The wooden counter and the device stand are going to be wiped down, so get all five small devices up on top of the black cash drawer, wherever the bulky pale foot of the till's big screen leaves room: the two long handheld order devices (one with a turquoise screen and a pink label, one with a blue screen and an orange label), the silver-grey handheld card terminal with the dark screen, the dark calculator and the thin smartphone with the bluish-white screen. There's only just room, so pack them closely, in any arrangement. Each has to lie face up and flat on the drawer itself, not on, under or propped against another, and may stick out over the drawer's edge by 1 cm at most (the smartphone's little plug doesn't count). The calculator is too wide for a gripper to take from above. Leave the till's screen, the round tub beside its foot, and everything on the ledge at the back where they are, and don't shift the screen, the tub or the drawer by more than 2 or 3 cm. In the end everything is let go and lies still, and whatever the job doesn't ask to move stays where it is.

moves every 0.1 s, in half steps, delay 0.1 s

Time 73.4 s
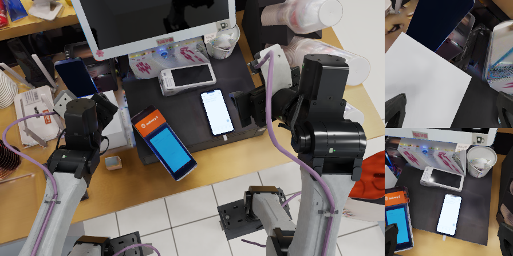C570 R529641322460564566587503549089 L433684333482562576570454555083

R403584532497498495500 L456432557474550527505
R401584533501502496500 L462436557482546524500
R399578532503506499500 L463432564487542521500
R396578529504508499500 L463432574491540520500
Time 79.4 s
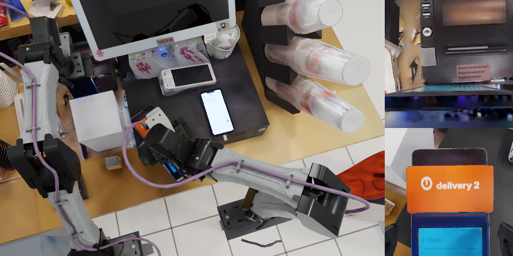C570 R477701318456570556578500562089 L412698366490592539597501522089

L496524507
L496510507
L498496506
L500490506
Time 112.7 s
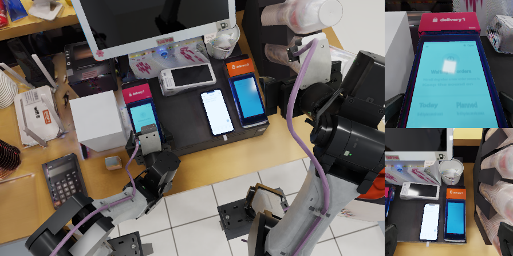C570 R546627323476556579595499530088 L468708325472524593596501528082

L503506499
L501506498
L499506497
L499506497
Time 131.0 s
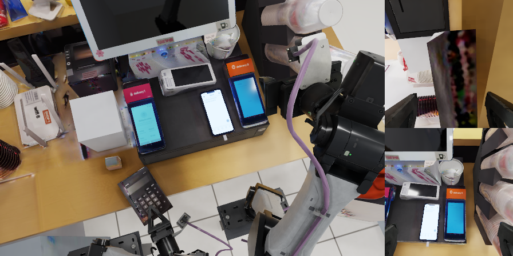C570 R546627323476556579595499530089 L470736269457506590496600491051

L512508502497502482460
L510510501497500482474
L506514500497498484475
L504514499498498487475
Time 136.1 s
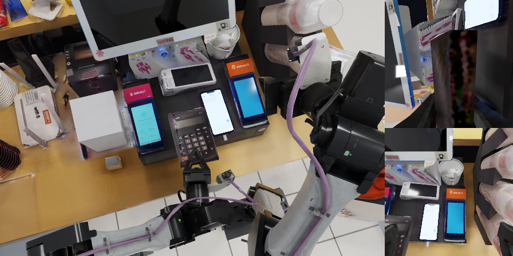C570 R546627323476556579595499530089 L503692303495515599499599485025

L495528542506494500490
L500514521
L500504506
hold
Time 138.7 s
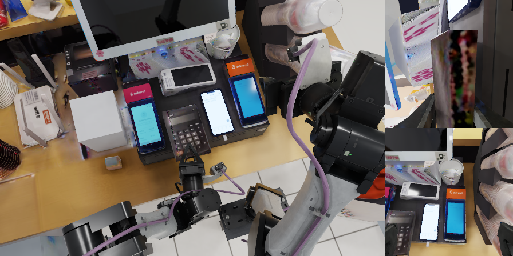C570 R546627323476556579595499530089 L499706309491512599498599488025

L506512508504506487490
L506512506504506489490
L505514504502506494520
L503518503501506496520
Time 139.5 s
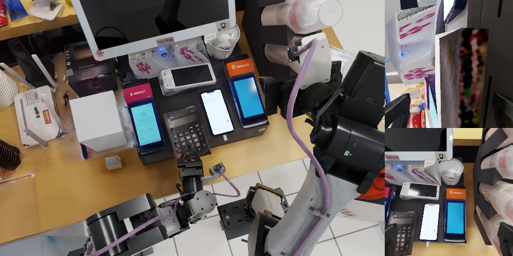C570 R546627323476556579595499530089 L499710310492509599506599492079

L503514503497506503500
L503514503497508503500
L503512503497506503500
L501514503496508505500
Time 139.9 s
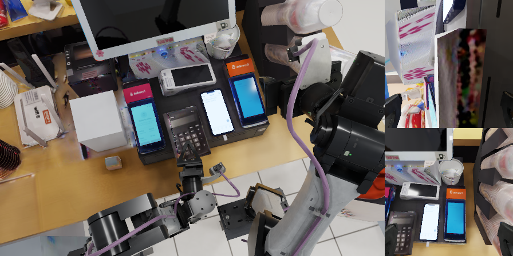C570 R546627323476556579595499530089 L499711310492509599506599492089

L501514503496506505500
L500510500496506505500
L503506499
L501502498
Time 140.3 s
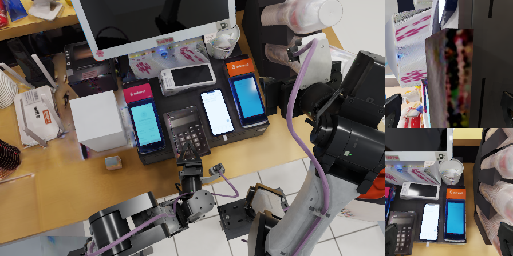C570 R546627323476556579595499530089 L499712310494510599505599490089

hold
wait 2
L505498485499502502500
L508500469499506504500
L514500450498512506500
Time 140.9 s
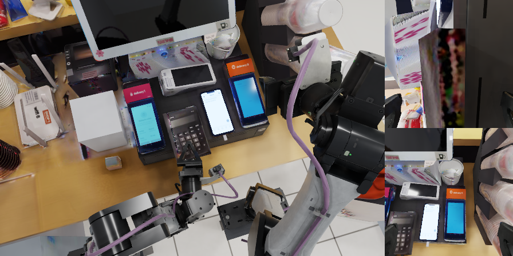C570 R546627323476556579595499530089 L499713310496511599503599489089

L520494439499514504500
L518488437499514502500
L516488438500512500500
L509492446500508500500
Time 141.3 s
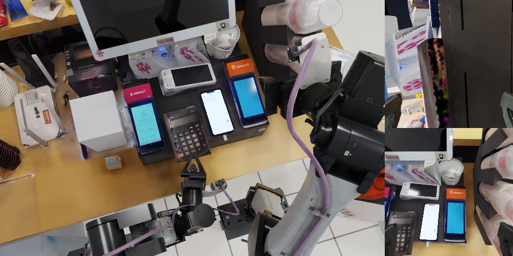C570 R546627323476556579595499530089 L503714301505513599497599487089

L507494454500504500500
L500494473501500498460
L496492486501496496460
L494490494501496496460
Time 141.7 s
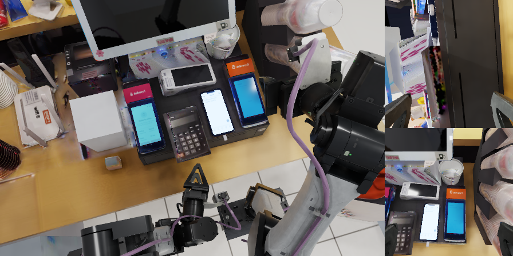C570 R546627323476556579595499530089 L505714294510514598494599487061

L494490494501496496460
L496488494504496495465
L496488494504496495485
L497490497502496494500
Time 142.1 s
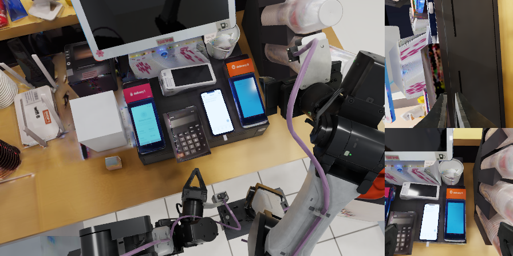C570 R546627323476556579595499530089 L505714294510514599494599486005

L499490497502498494500
L498494499
hold
hold
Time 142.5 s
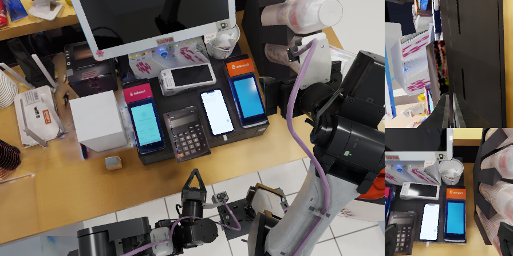C570 R546627323476556579595499530089 L504713294509513599496599487004

hold
L498498514
L495496530
L492496544
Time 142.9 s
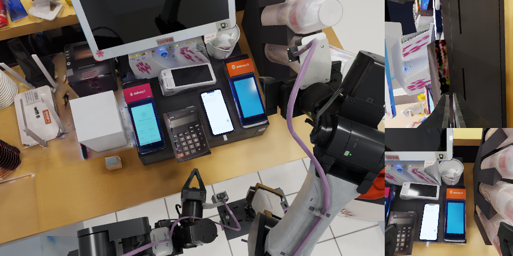C570 R546627323476556579595499530089 L504712294509512599497599488004

L492496552
L494500551499504504500
L497504547498508506500
L499508548498508506500
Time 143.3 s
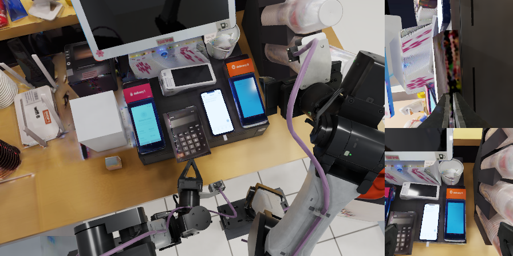C570 R546627323476556579595499530089 L501711301506512599499599488004

L498510550498508506500
L500512544498508506500
L502508540498508506500
L505508535499508504500
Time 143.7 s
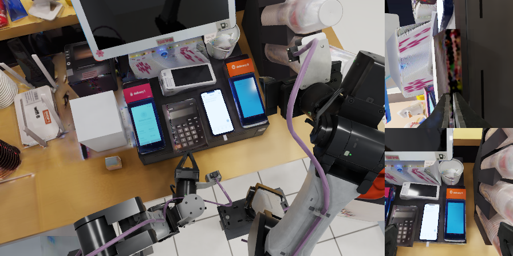C570 R546627323476556579595499530089 L499711308506512599499599488004

L506508533499506504500
L507508532499506504500
L507508532499506504500
L507508525498506506500
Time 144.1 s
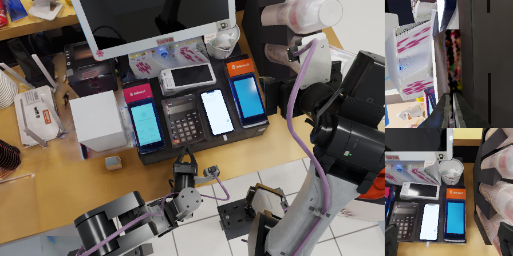C570 R546627323476556579595499530089 L498711312507512599499599488004

L509508518498506506500
L511506493498506506500
L511504474499504504500
L502490450499504504515
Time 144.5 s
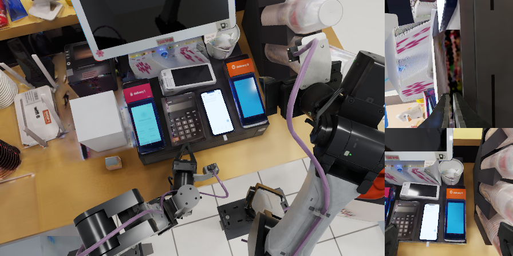C570 R546627323476556579595499530089 L498711312507512599498599488004

L490474434497502503515
L469448440497500501539
L457436450499496502532
L450444459498496508540
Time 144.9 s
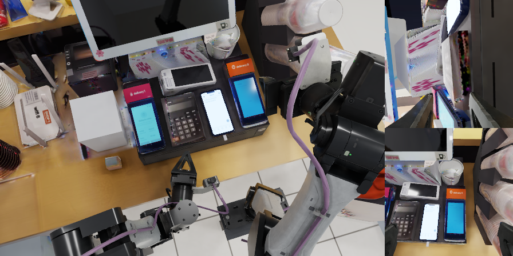C570 R546627323476556579595499530089 L497703303511511599501599489040

L452458459494496513528
L460476468493498517530
L466490474492498518516
L479512487491498520508
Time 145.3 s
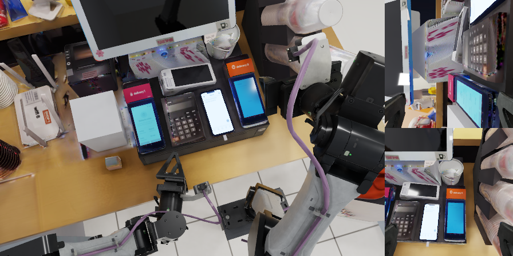C570 R546627323476556579595499530089 L491691296510509599505599491085

L490520492494498519500
L496520499495498515500
L500512500496500511500
L502510501498500508500
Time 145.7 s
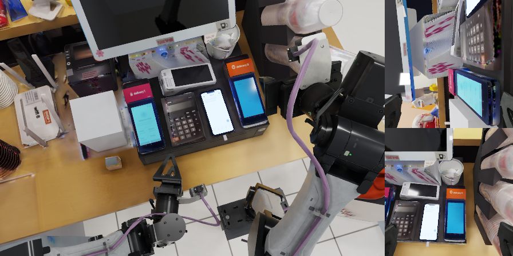C570 R546627323476556579595499530089 L488692295509511599500599489089

L502508501498500508500
L504506501
L504502501
L504498501
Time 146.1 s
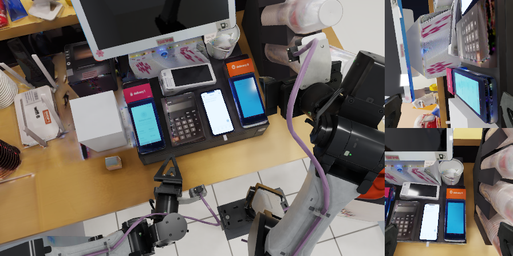C570 R546627323476556579595499530089 L488693295508513599496599487089

L504494501
L504492501
L504494501
hold
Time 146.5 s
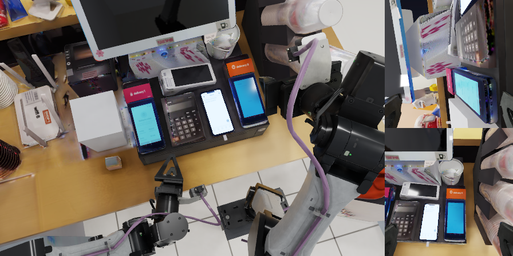C570 R546627323476556579595499530089 L488693295508513599495599487089

hold
hold
hold
hold
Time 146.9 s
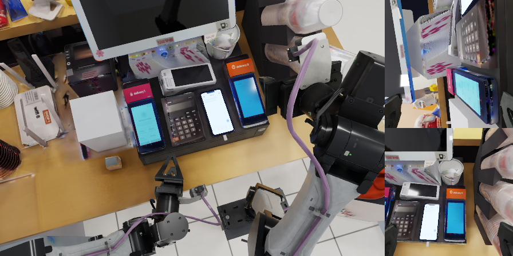C570 R546627323476556579595499530089 L488693295508513599496599487089

hold
hold
hold
hold
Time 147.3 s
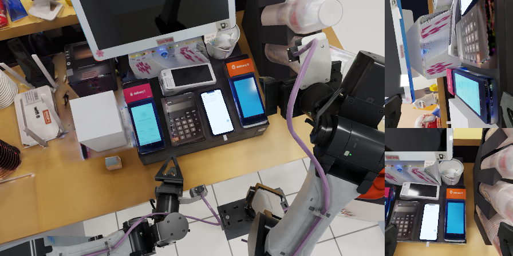C570 R546627323476556579595499530089 L488693295508513599495599487089

hold
hold
hold
hold
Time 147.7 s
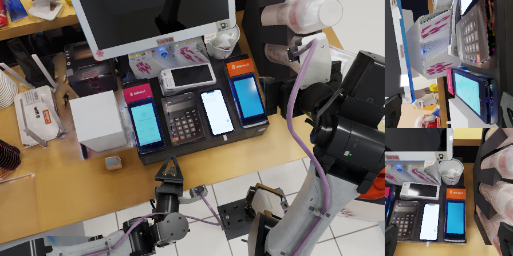C570 R546627323476556579595499530089 L488693295508513599495599487089

done
